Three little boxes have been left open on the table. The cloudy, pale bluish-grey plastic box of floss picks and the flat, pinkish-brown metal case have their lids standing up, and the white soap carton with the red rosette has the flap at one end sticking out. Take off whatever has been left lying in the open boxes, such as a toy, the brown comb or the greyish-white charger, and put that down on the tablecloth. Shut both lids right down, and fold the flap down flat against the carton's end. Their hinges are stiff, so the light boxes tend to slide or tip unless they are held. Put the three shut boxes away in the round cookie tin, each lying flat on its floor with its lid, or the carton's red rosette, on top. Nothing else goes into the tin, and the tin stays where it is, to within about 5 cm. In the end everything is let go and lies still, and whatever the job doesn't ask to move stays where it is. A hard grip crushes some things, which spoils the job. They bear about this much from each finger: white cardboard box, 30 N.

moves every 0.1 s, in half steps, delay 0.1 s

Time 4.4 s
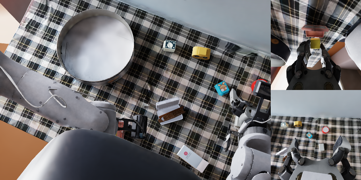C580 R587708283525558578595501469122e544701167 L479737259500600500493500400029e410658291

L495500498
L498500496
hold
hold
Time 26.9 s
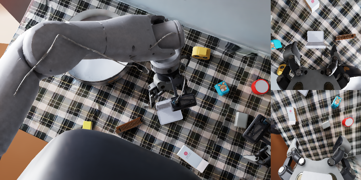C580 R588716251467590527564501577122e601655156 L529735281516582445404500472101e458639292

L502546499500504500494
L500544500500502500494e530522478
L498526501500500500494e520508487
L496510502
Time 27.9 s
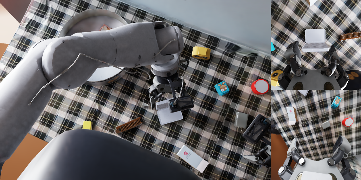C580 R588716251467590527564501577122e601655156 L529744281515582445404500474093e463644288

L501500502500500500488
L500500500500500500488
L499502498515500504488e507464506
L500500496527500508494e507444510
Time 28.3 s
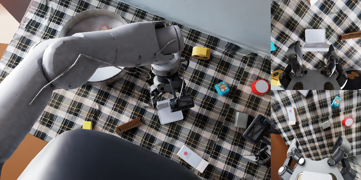C580 R588716251467590527564501577122e601655156 L530743281515583446404500473086e463642288

L497500488541504513494
L497498484546502515494
L500496476548502514504
L503496472548504514500e548450470
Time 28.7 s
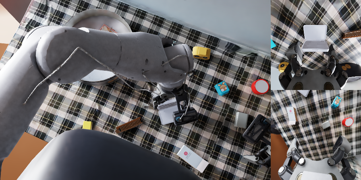C580 R588716251467590527564501577122e601655156 L530744282507597476404500472086e466631288

L503500472549504516500e559464456
L498502481551504517500
L499504483550504515500
L500508480550504515500
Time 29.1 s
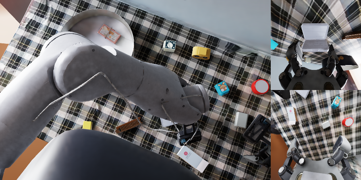C580 R588716251467590527564501577122e601655156 L531742279497599514404501472086e476626280

L499510483541502513500e531552462
L500512485531502510500e512564482
L497512484511498504514
L497512484498500501506
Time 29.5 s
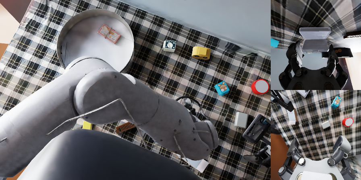C580 R588716251467590527564501577122e601655156 L531743278489591541404501474088e483632272

L498504496
Le491516509
Le491516509
L500502496
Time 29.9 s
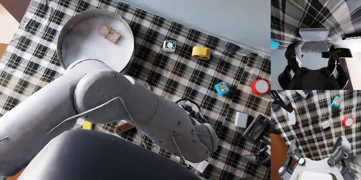C580 R588716251467590527564501577122e601655156 L531743277489591541403500474092e483634273

hold
hold
hold
hold
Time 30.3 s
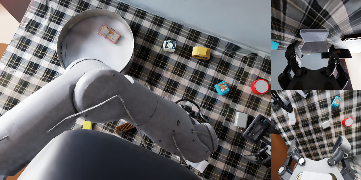C580 R588716251467590527564501577122e601655156 L531743277489591540404500474092e482635273

hold
hold
hold
L499488507490498498494
L498476514480496494494
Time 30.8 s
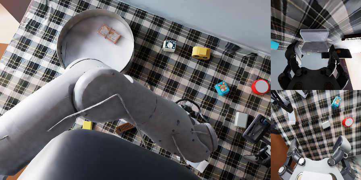C580 R588716251467590527564501577122e601655156 L531743277489592539404500474091e481635274

L498472525479496492492e450488555
L497476523477496493495e448498550
L502506495485496496500
L508530474
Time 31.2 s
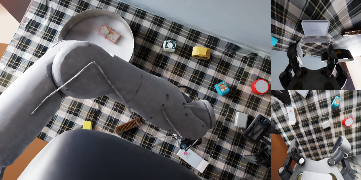C580 R588716251467590527564501577122e601655156 L530739281493597525404500471083e474633282

L507532466
L504522479
L503518488e498528495
L502520486e496532495
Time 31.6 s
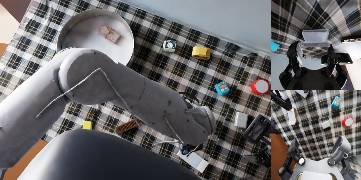C580 R588716251467590527564501577122e601655156 L532744276493597524404500471084e475637280

L502522486
L501522488
L501520493
L498516496
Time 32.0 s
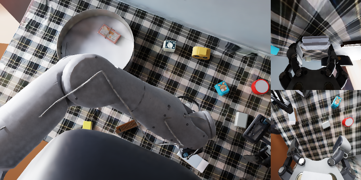C580 R588716251467590527564501577122e601655156 L532748274493597524404500471085e475642279

L497514499e493520499
L498512501e491522500
L497508499498498501494
L498506501497498499494
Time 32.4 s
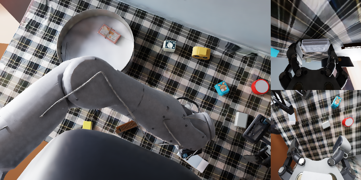C580 R588716251467590527564501577122e601655156 L533750273493597524404500471085e475645278

L498506501499500498494
L498506501500500500504
L498484501
L498464501
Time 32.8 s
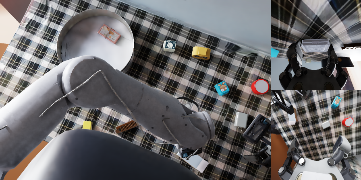C580 R588716251467590527564501577122e601655156 L532750273493597523404500471085e474645279

L503450501
L503450501e488480516
L502470499e490494511
L501490497
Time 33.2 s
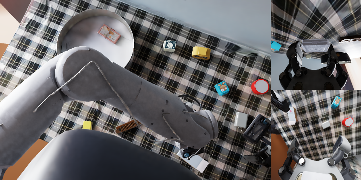C580 R588716251467590527564501577122e601655156 L532741274493597524404500471085e473641281

hold
hold
hold
hold
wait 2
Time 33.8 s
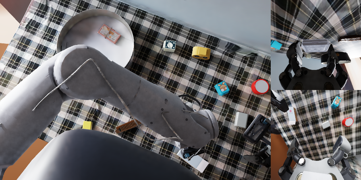C580 R588716251467590527564501577122e601655156 L532741273493597523404500471085e472640282

hold
L493480505500498500500
L486460508500494500500
L460454538502482499500
L435458560502474499500
L411470581502468499500
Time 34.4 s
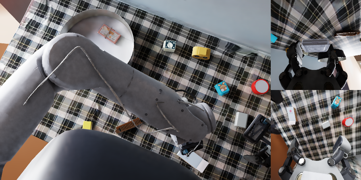C580 R588716251467590527564501577122e601655156 L526734278491597523407500463085e467636287

L403482582500464500500
L397490587500462500500
L395494588500460500500
L394494586501460502500e410474525
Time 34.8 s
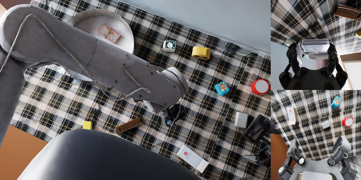C580 R588716251467590527564501577122e601655156 L506730295486597519420500440085e448630297

L394494586501462502500e413474517
L394492586500462500500
L394494586500460500500
L396494586501460502500
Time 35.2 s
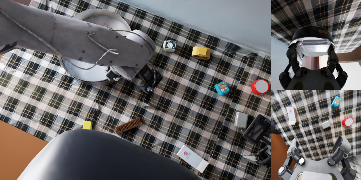C580 R588716251467590527564501577122e601655156 L484728312481597514440500420085e430626300

L395494588501460502500
L397506587502460499500
L398520585502460499500
L417554565501470502500
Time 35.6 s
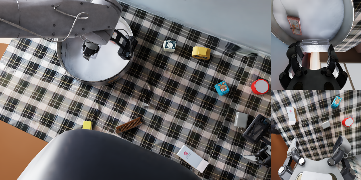C580 R588716251467590527564501577122e601655156 L464728329478597509465501406085e417626300

L439582545499478503500e497560497
L466586517499490503500e510564498
L486576504
L499554498
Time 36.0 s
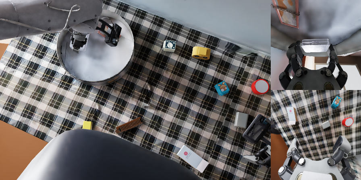C580 R588716251467590527564501577122e601655156 L453742338477597506477501403085e415634299

L497538499
L498520501499500503514
L496508500499500503509
L496502502500498500505
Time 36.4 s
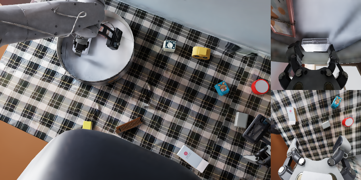C580 R588716251467590527564501577122e601655156 L453748337476597506477500403091e418638299

L496502500
hold
hold
hold
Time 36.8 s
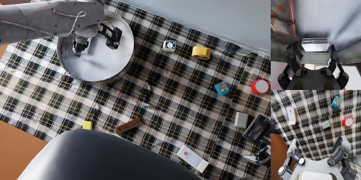C580 R588716251467590527564501577122e601655156 L453748338476597506478500403094e417638299

R489506496500490500500 L496482500
R480512494500480500500 L493462499498498496500
R475514493501478502500 L476432506498490486500
R481512496502482504500 L460414509498484477500
R493510490500484500500 L437404517498476466500
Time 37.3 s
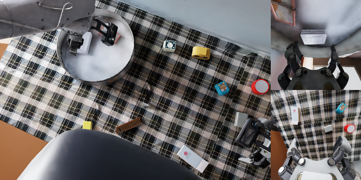C580 R583718250461589523553501585122e602653158 L449739337482598503482499402094e408633297

R500508489498486496500 L428402515496472456500
R499506494501486497500 L416402518499468454500e360478416
R495504498502484499500 L418404517501468453500
R493504494500482500495 L428416515504472459500
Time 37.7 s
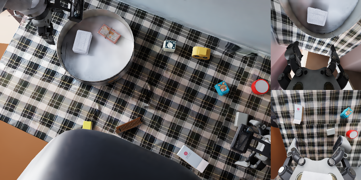C580 R580721248459589519543501590122e606642161 L434721339513599499502499400094e382626284

R490502498502480499495 L432426515506474464500
R480510494503468501494 L456444509506482473500
R469516490503456503500e513442564 L466462508503488483500
R454528481502440504493e509448585 L490480502503496492500
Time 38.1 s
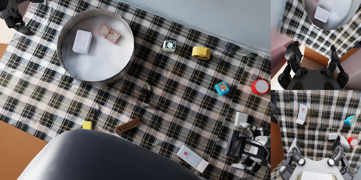C580 R575723247454588513528501596116e608635168 L422708341534594506517499402094e368624270

R445536474499428503495 L495492504
R438540473497426503493 L501496502
R431544472496428506495 L502496504
R429548468494428507492 L502496504
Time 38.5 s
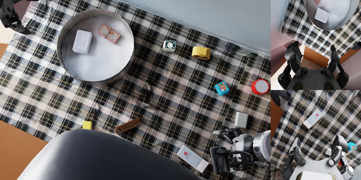C580 R563730242450586489478499597108e608629186 L421707341536593507519500402094e367624268

R429546468494426507495e462488637
R435542472493432505494e450488634
R446538476494436501500
R458528484496454500495
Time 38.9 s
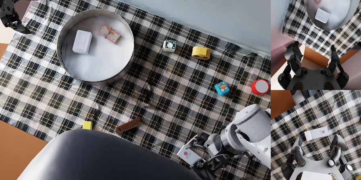C580 R549739236458583463433500575100e601629210 L422706341536593507519500402094e367624268

R469520485496468500500
R487512495498484501500
R496506500e489494516
Re494492507
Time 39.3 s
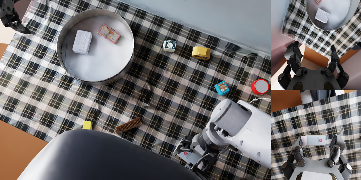C580 R544742234465581453420500560097e595630220 L422706341536593507519500402094e367624268

R505500502
hold
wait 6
R499510503
R500520504
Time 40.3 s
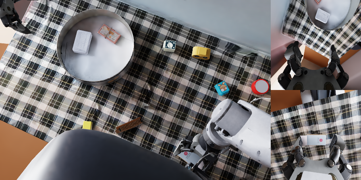C580 R544743234466582454420501560097e595630221 L422706341536593507519500402094e367624268

R498528501
R500532500
R498532501
R499530498e486514517
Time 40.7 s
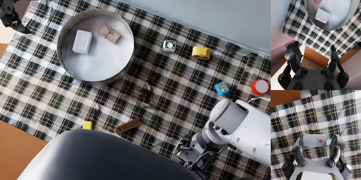C580 R544748235465582454420501560097e593633223 L422706341536593507519500402094e367624268

R498518496e489504514
R500506496
hold
hold
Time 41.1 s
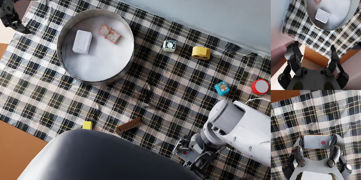C580 R544751235466582454420501560097e592634225 L422706341536593507519500402094e367624268

hold
R498500501500498500494
R498500501500498500494
R500500500500500500488
R502500499500500500488
R502500499500500500488
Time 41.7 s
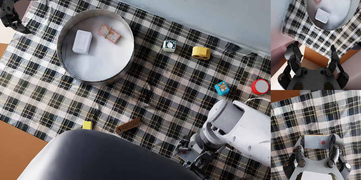C580 R544751235466582453420501560088e591634225 L422706341536593507519500402094e367624268

R500500500500500500488
R500480500500500500494
R500458500500500500494
R497448497500500500494
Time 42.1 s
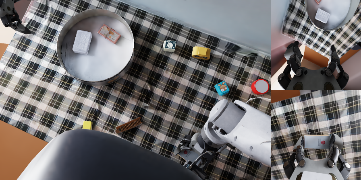C580 R545748235466582454420501560087e592632225 L422706341536593507519500402094e367624268

R494448496500500500504
R492468497e499470498
R492488497e495484504
R495498493
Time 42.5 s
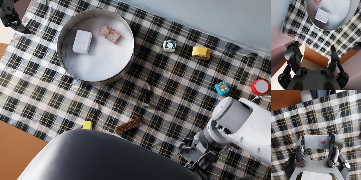C580 R545741236466582454421501561087e593626223 L422706341536593507519500402094e367624268

R493498494
R493498494
R493498494
R496498495
R497498497
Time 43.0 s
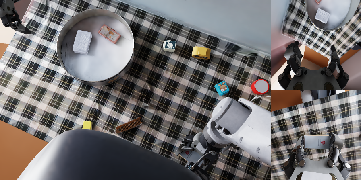C580 R545741235466582454420501560087e593626223 L422706341536593507519500402094e367624268

hold
hold
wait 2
R491484509501504502500
R484468518501510502500
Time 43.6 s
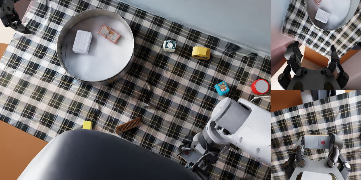C580 R544740235466582454420501561087e593626223 L422706341536593507519500402094e367624268

R463468549500528500500
R443476573500544500500
R427484596503554501500e489510516
R423490607503562501500e482510523
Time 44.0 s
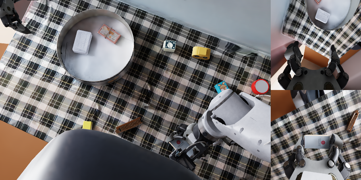C580 R534734245455581463438501578087e593626223 L422706341536593507519500402094e367624268

R422492609502560499500
R419494608502560499500
R417492609502562499500
R416492607500562500500
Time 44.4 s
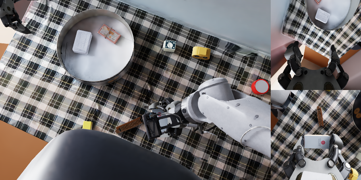C580 R516732267443581488480501598087e588628228 L422706341536593507519500402094e367624268

R416492607500560500500
R416492607502560499500
R414490606502560499500e454544534
R411488605500560500500e446556535
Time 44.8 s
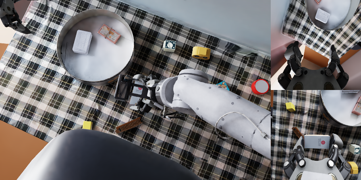C580 R499730289445582515527500596087e579632236 L422706341536593507519500402094e367624268

R407488605500562504500
R407490605502560504500
R410502599501558502500
R412514598501558502500
